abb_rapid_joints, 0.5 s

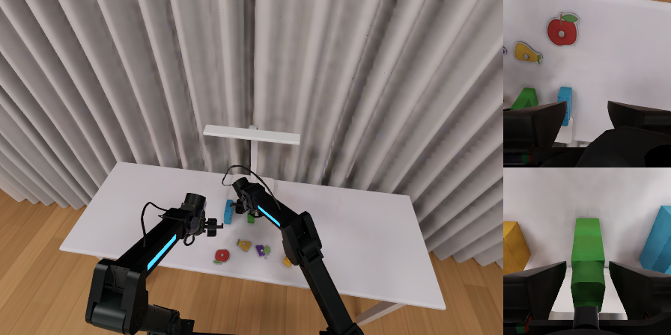R joints 35 147 121 -48 13 36, 467 45 60, 34 -1 -94, 3 100 0, 48. L joints -8 84 51 -35 -1 -10, 317 211 159, 36 -5 -93, -4 100 -7, 48. Camera -80 12 983, 65 4 -76, 7 -100 1
T_ROB_R: MoveAbsJ [35.1,147.3,120.7,-47.9,12.8,36.0], vmax, fine, tool0;
T_ROB_R: g_MoveTo 47.6;
T_ROB_L: MoveAbsJ [-8.3,83.8,50.8,-34.7,-0.8,-10.3], vmax, fine, tool0;
T_ROB_L: g_MoveTo 47.8;

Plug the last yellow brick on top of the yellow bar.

T_ROB_R: MoveAbsJ [35.0,146.7,120.0,-47.3,12.9,35.9], vmax, fine, tool0;
T_ROB_R: g_MoveTo 48.1;
T_ROB_L: g_MoveTo 48.4;
